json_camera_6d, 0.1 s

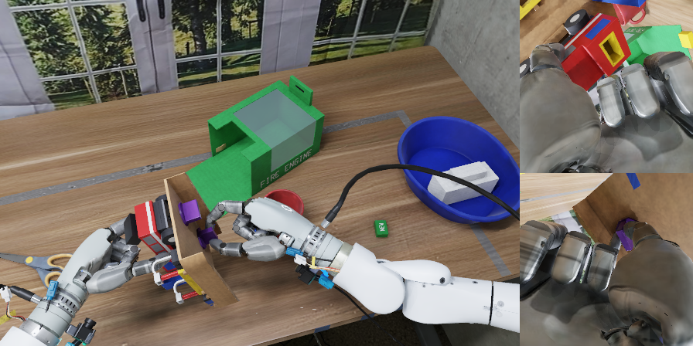R -82 108 750, -89 38 25, 27 88 -39, 5, tips -50 -154 228, -49 -169 231, -23 -143 136, -2 -144 133, 17 -151 126. L -153 117 720, 96 2 27, -22 -55 80, 48, tips -80 137 221, -87 204 222, -45 148 126, -24 150 123, -4 157 116. Camera 852, 0 -61 -79
{"right": {"position": [-0.082, 0.108, 0.750], "rotation": [0.371, 0.284, 0.884, 0.267, 0.879, -0.394], "gripper": 0.005, "thumb": [-0.050, -0.154, 0.228], "index": [-0.049, -0.169, 0.231], "middle": [-0.023, -0.143, 0.136], "ring": [-0.002, -0.144, 0.133], "little": [0.017, -0.151, 0.126]}, "left": {"position": [-0.153, 0.117, 0.720], "rotation": [-0.167, 0.833, 0.527, -0.218, -0.553, 0.804], "gripper": 0.048, "thumb": [-0.080, 0.137, 0.221], "index": [-0.087, 0.204, 0.222], "middle": [-0.045, 0.148, 0.126], "ring": [-0.024, 0.150, 0.123], "little": [-0.004, 0.157, 0.116]}}

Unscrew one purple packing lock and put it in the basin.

{"right": {"position": [-0.079, 0.109, 0.746], "rotation": [0.391, 0.338, 0.856, 0.263, 0.850, -0.456], "gripper": 0.000, "thumb": [-0.050, -0.154, 0.228], "index": [-0.049, -0.169, 0.231], "middle": [-0.023, -0.143, 0.136], "ring": [-0.002, -0.144, 0.133], "little": [0.017, -0.151, 0.126]}, "left": {"position": [-0.153, 0.112, 0.717], "rotation": [-0.161, 0.827, 0.538, -0.218, -0.562, 0.798], "gripper": 0.005, "thumb": [-0.080, 0.136, 0.221], "index": [-0.088, 0.204, 0.222], "middle": [-0.045, 0.148, 0.126], "ring": [-0.024, 0.150, 0.123], "little": [-0.004, 0.157, 0.116]}}
